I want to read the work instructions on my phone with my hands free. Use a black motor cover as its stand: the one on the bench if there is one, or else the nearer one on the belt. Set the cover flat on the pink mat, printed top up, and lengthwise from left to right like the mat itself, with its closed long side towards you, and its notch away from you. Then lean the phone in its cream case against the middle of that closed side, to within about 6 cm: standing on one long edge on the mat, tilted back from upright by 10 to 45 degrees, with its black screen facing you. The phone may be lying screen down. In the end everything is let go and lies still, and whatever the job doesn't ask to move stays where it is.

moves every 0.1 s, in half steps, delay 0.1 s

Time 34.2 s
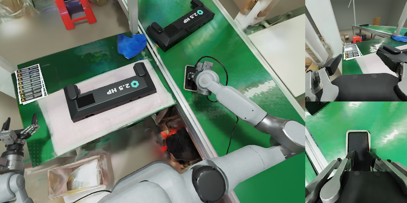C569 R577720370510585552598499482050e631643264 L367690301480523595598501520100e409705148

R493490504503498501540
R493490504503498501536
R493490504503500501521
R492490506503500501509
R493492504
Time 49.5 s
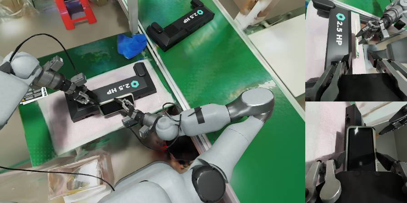C569 R466703317422536551485410541088e609641296 L450685315560579489537460416047e399596238

R493502497508496497490 L512502507496504501500
R496500498 L505500504
hold
hold
hold
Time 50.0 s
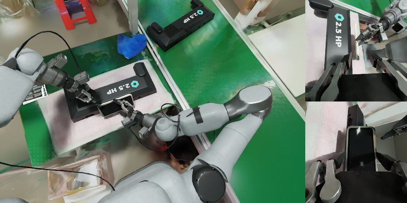C569 R465703316421536551483409538088e607640298 L452685316560579486536459416047e401596241

hold
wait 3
L511516498
L519532497
L515524494
L515520494
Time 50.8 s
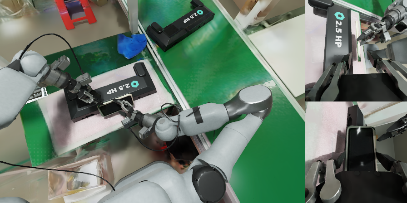C569 R465703317421535551483409538088e607640298 L454689315560579486536458417047e401597242

L516520499
L518524495
L512514497
L509510496
L511512498
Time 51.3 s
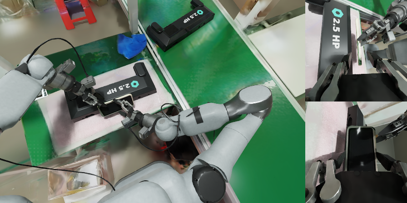C569 R465703316421535551483409538088e607640298 L456693315560579487536459416047e401599243

L512514497
L512514497
L511512498e493510500
L511512498e493510500
L506506498502500499460
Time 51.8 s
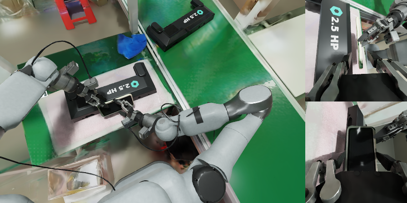C569 R465703316421535551483409538088e607640298 L458696315560579487536459416047e401600243

L503502498500500500460
L502500499500500500466
L500500500500500500485
L499500503500500500490
L501500502500500500490
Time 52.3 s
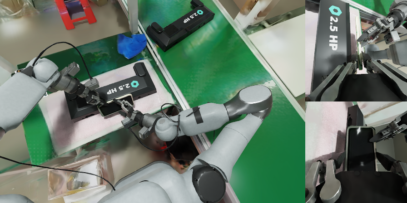C569 R465703317421535551483409538088e607640298 L459697315560579486536458416011e400601243

L500500500500500500490
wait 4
R500500500498500501514
R500500500498500501514
R500500500500500500511
R503504505
R502504503
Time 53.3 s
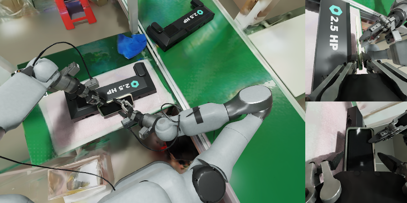C569 R465703316421535550484409538099e608639297 L459697315560579486536459416011e400601243

R501504502
R501504502
R514498493
R528490484
R538478484
R544468490
R549446505
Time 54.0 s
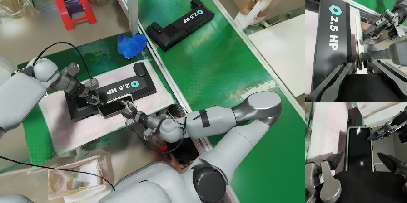C569 R472699314421536550483409538099e617640286 L459697315560579486536458416011e400601243

R550430517
R549412530
R548406535
R528436524
R508472512
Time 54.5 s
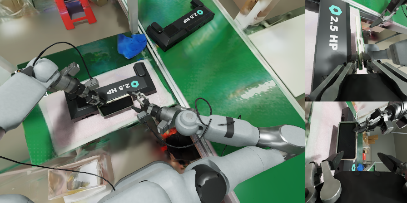C569 R483684319421536550483409539099e631646262 L459697315560579486536458416011e400601244

R499496498
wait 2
L498506504
L497510507
L496512508
L494512509
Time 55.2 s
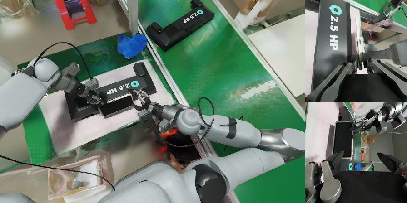C569 R484682320421535550484409538099e632647260 L459698315560579486535458416011e400602245

L494514509
L496514508
L496514508
L494514509
L493514507
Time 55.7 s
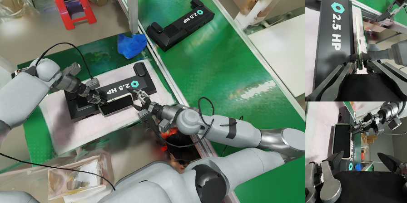C569 R484682320421535550484409538099e632647260 L458701317560579486535458416011e401604246

L493514504e491516501
L495514503e490516500
L499512506
L498514504
L497516502
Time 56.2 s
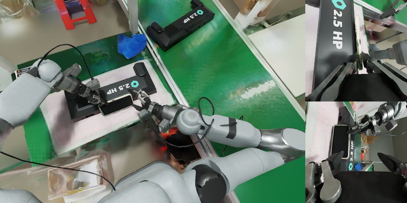C569 R484682320421535550484409538099e632647260 L458704318560578486535458416011e400607247

L497516502
L500500500
L500500500500500500490
hold
hold
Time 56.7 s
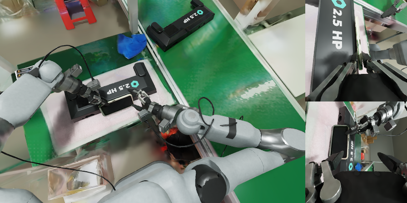C569 R484682320421535550484409538099e632647260 L458705317561578486535458416011e400608248

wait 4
L500500500500500500514
L501498497500500500512
L497480507500500500510
L491460516
L488434525501498502529
L489420527501498502528
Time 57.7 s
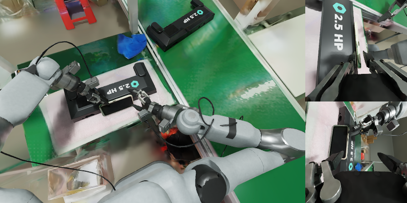C569 R484682320421535550484409538099e632647260 L457698319561578485535457417031e401605247

L491408523501500502540
L494406516501500502540
L495444511504500502540
L496484505501498502529
L497504499498500501515
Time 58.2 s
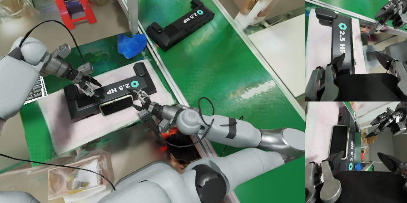C569 R484682320421535550484409538099e632647260 L456680323561578486534458416090e404599246

L499506498498500501506
L499506498
L499504498
hold
hold
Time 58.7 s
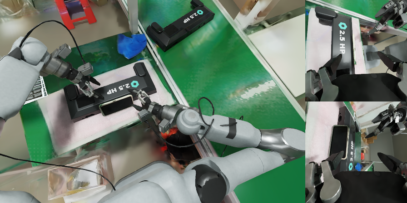C569 R484682320421535550484409538099e632647260 L456681323561578486535458416100e405600247

hold
hold
hold
hold
hold
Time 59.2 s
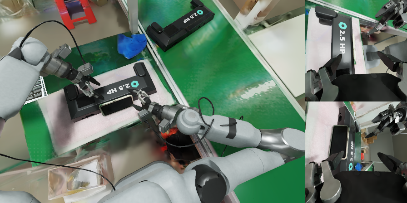C569 R484682320421535550484409538100e632647260 L456681323561578486535458416100e405600247

hold
hold
hold
hold
hold
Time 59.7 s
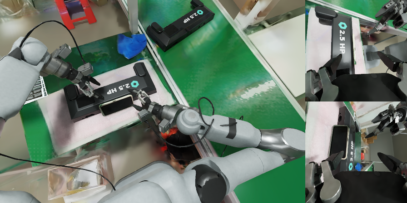C569 R484682320421535550484409538100e632647260 L456681323561578486535458416100e405600247

done
